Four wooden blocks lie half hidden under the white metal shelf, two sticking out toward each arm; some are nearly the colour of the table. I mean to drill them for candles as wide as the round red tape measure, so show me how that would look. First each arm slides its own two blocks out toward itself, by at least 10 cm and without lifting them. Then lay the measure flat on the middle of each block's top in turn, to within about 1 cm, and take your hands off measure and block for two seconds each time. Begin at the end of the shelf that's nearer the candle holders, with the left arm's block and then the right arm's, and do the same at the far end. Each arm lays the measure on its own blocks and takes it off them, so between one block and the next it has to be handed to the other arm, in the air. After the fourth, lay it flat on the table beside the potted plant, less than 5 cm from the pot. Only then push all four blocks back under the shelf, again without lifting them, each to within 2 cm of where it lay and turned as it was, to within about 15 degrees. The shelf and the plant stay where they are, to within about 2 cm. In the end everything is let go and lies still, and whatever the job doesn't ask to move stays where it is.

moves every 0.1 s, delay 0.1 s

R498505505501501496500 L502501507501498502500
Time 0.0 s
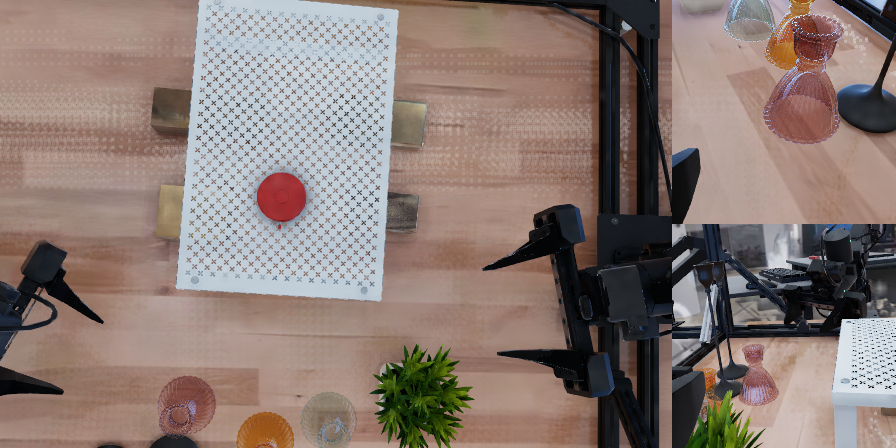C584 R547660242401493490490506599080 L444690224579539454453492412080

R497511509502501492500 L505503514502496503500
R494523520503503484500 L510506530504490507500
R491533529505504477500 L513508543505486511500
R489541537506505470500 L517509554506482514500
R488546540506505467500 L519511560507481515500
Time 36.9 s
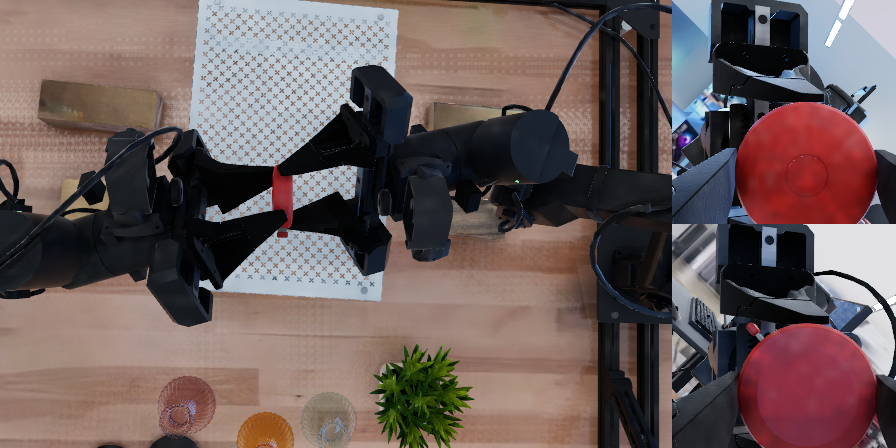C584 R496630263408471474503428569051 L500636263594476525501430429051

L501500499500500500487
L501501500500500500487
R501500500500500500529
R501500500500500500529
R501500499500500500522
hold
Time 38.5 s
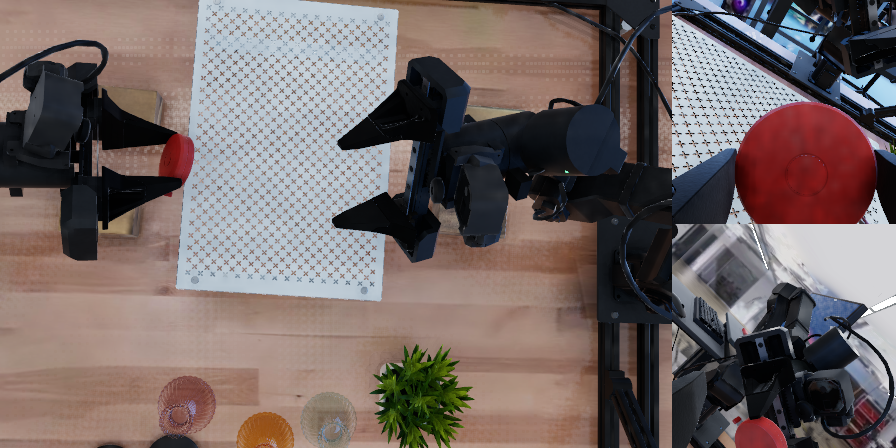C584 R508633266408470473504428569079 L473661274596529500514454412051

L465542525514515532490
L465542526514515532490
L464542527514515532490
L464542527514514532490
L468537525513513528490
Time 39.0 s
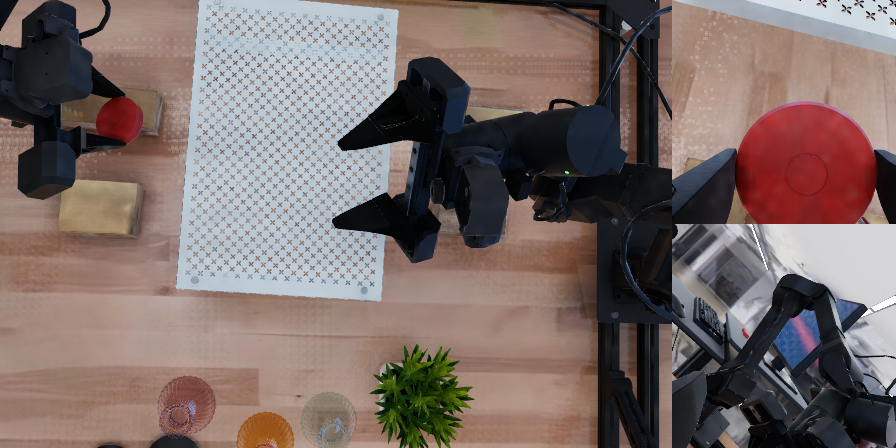C584 R508633266408470473504428569079 L454682288564576491505484401051

L471532524511511526490
L479523518508508519490
L485515512506505513490
L493507505503503505490
L498502501
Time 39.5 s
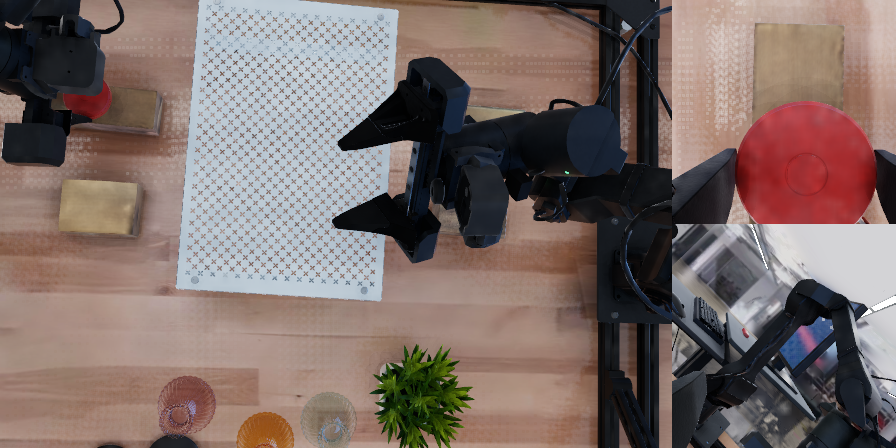C584 R508633266408470473504428569079 L442695297534594496492499400051

hold
hold
hold
L502508500
L505517500
L504519500499500500490
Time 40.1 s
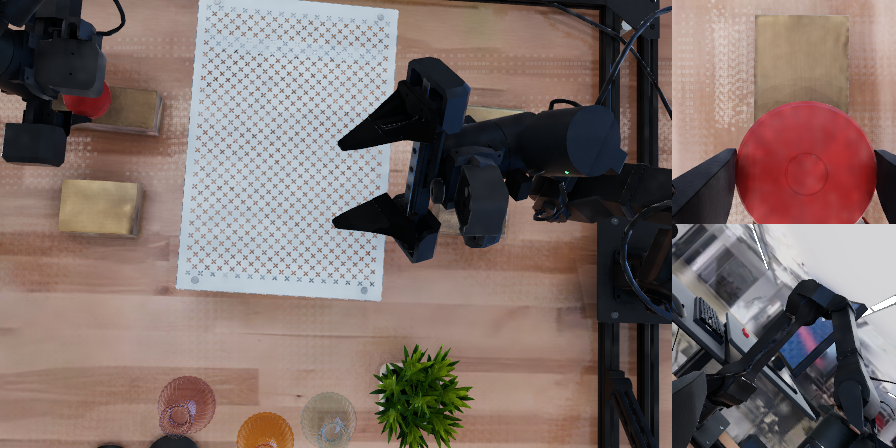C584 R508633266408470473504428569079 L442697297534594496491499400051

L502516500
L501508501
L501503500
hold
hold
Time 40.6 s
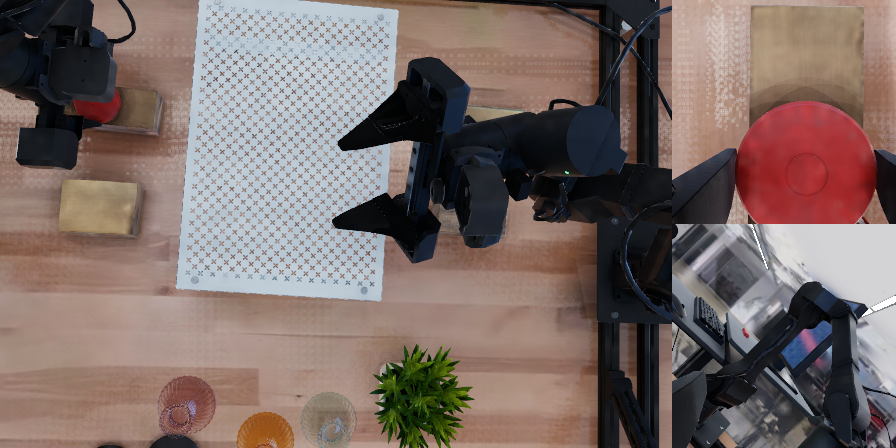C584 R508633266408470473504428569079 L443702298534594496491499400051

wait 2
L500500500500499501529
L500500500500500501529
L500499500500500500522
hold
L498494500
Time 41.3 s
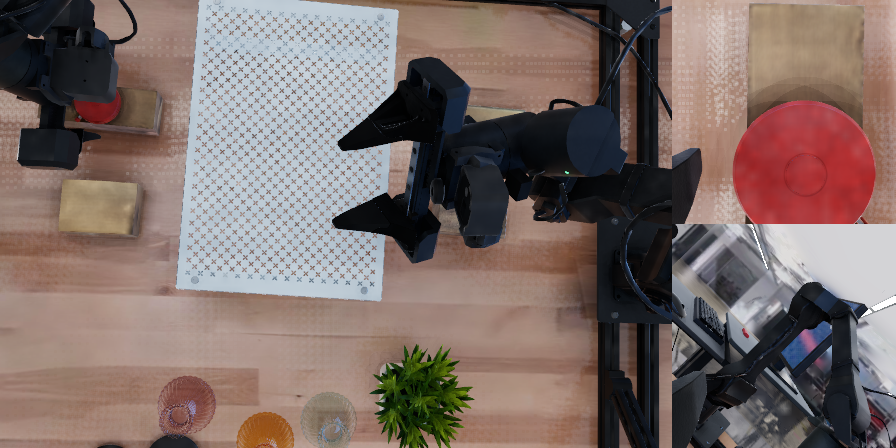C584 R508633266408470473504428569079 L443702297533594496492498400079

L496489501
L492478501
L488470500
L490474501
L493482500
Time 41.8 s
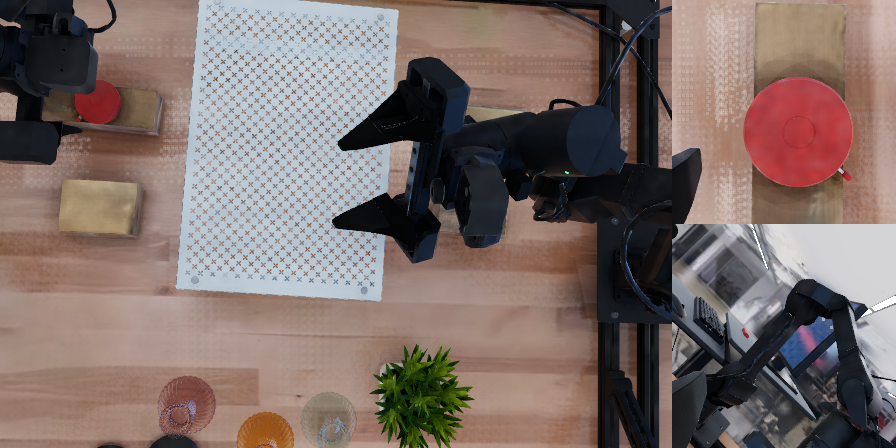C584 R508633266408470473504428569079 L439692298533594496492498400079

L497491500
L499496500
hold
hold
hold
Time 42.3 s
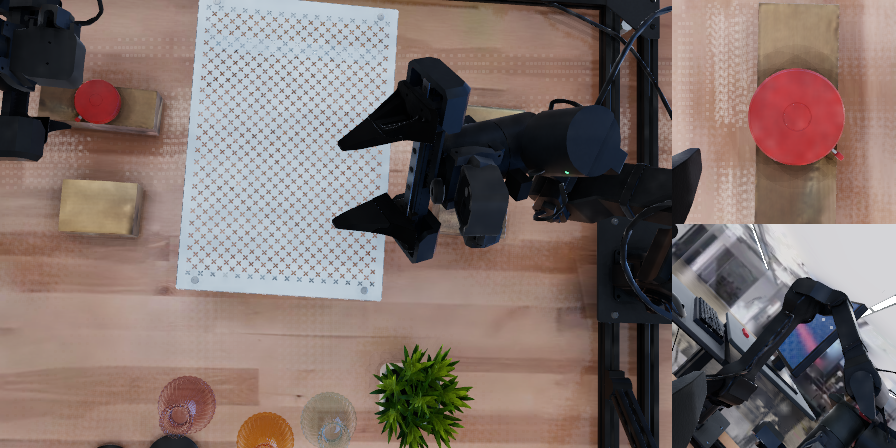C584 R508633266408470473504428569079 L438690298533594496492498400079

hold
hold
hold
hold
hold
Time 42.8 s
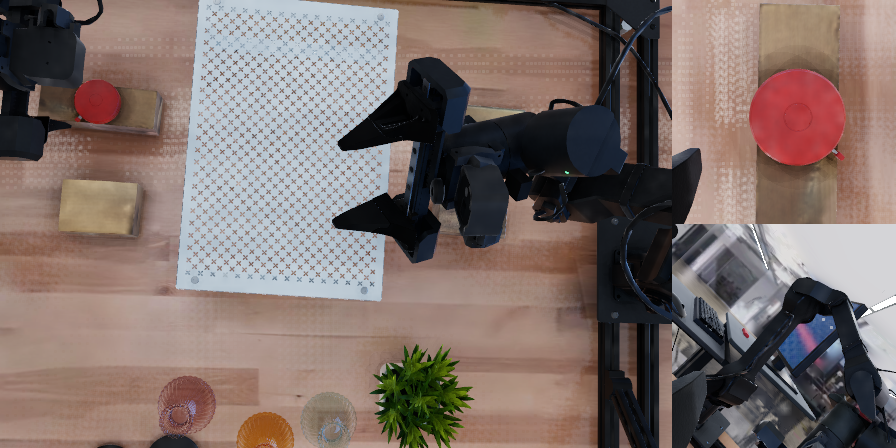C584 R508633266408470473504428569079 L438690298533594496492498400079

hold
hold
hold
hold
hold
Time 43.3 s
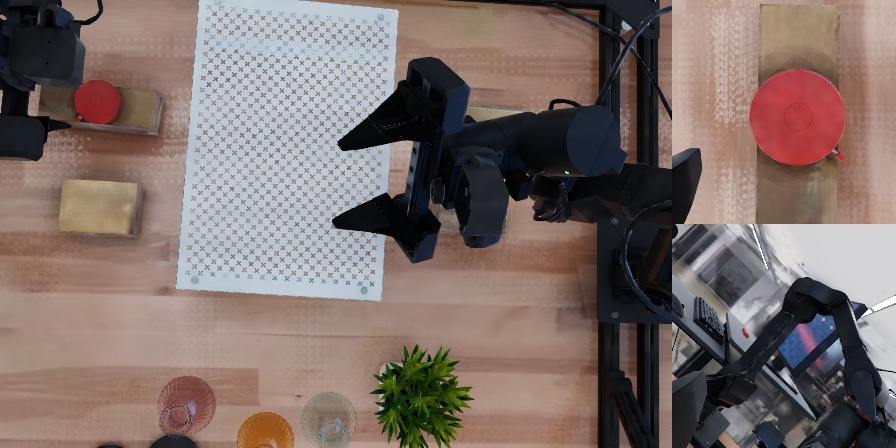C584 R508633266408470473504428569079 L438690298533594496492498400079

hold
hold
hold
hold
hold
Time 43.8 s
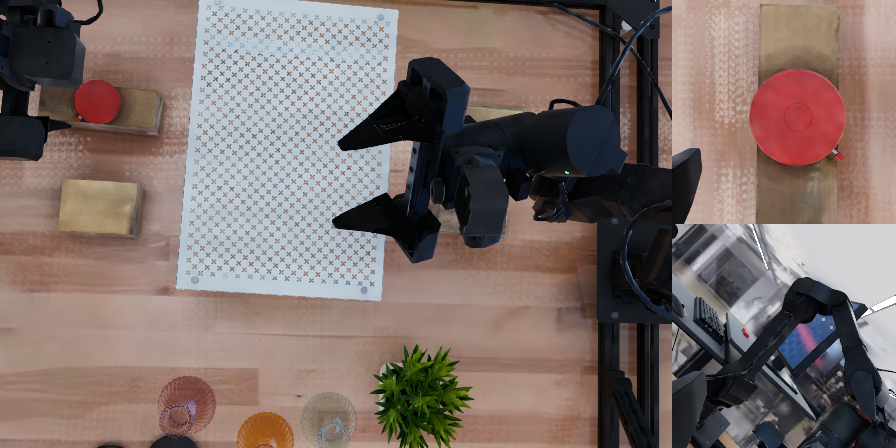C584 R508633266408470473504428569079 L438690298533594496492498400079

hold
L504508500
L507517500
L510525500
L511529501
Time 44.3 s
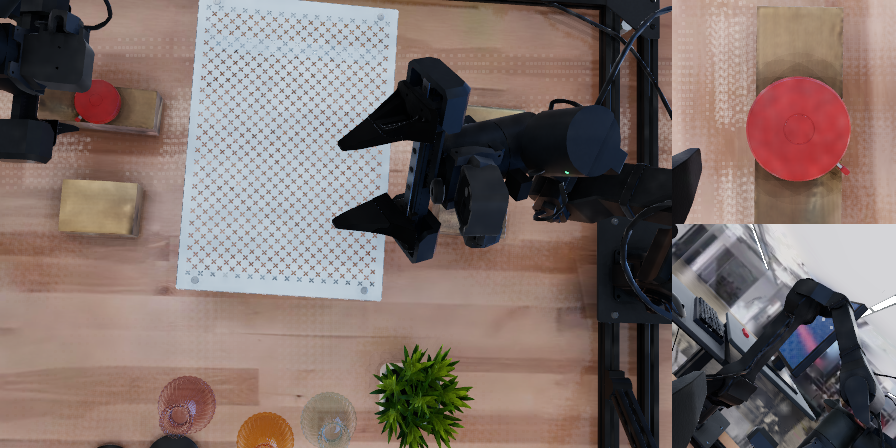C584 R508633266408470473504428569079 L440694298534594496491499400079

L508523501500500501491
L505515500501500501491
L503507500500500500462
L501503500500500500467
L500500501500500500479
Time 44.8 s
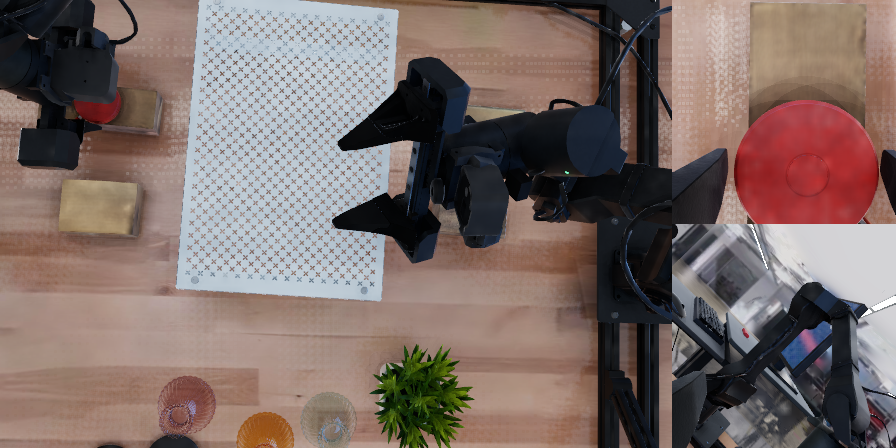C584 R508633266408470473504428569079 L443703298533594496492499400055

L501500500500500500487
L501500500500500500487
L500499501500500500487
L501492500
L502485499500500499490
L510469492497496491490
L519457486493493483490
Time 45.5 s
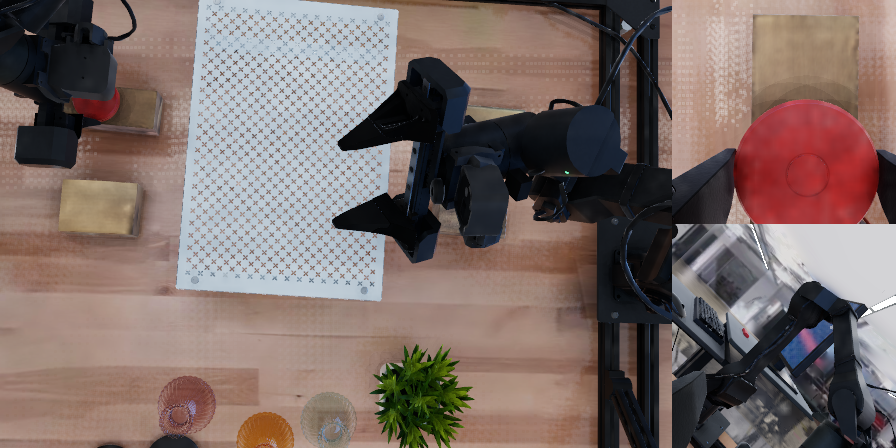C584 R508633266408470473504428569079 L444698297535594496492498400051

L530452478488489474490
L537453474487487469490
L539456471485486467490
L538457471485486467490
L538457472485486467490
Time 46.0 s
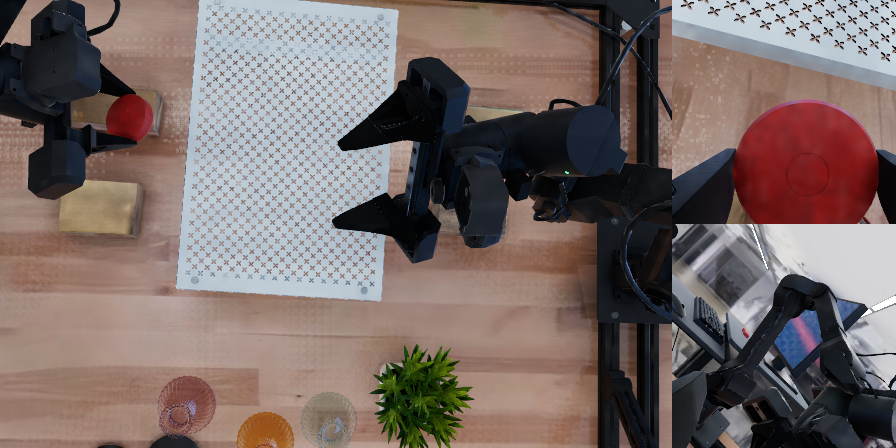C584 R508633266408470473504428569079 L463674284579561491510474404051

L537456472485486467490
L537456473485485467490
L536456474486485467490
L535455475485485466490
L535456475485485467490
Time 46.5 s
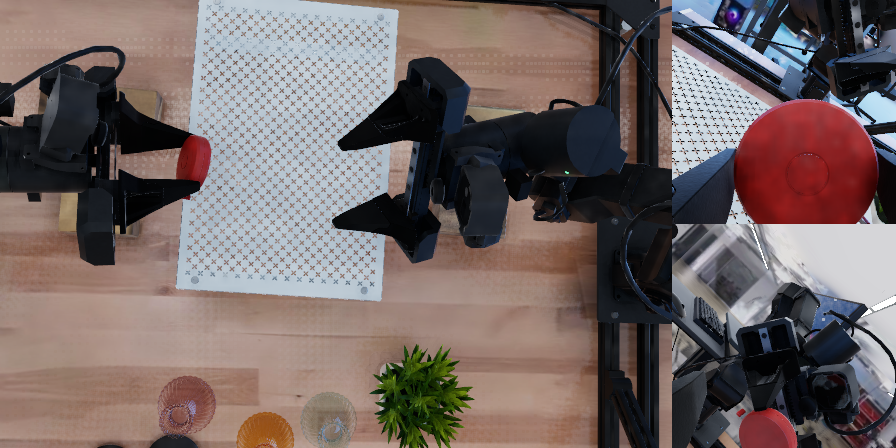C584 R508633266408470473504428569079 L483652269599508506510444417051

L536461479486487471490
L538464484488489474490
L530476494493493484490
L521488500497497493490
L510497503
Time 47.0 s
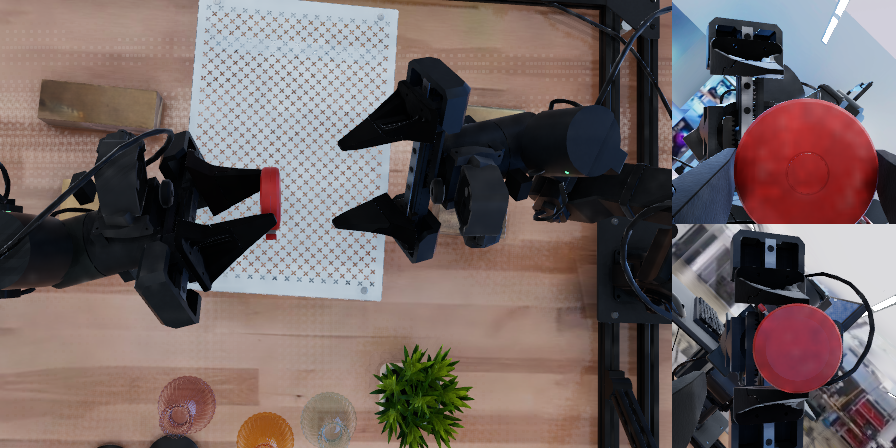C584 R508633266408470473504428569079 L499637262594476524500430428051

L503500501
hold
hold
R492498498
R484497497500501499500
R478495495
